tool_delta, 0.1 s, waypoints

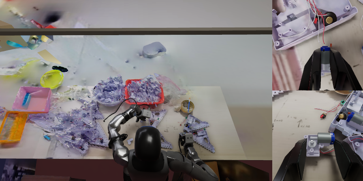R 324 1071 306, -7 48 87, 100 0 9, 38. L 53 1065 421, 44 89 -14, -28 -1 -96, 11. Camera 1102, -1 84 54, 100 1 0

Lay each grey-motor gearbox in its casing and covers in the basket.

R522506491499503501462 L515498485499502499489
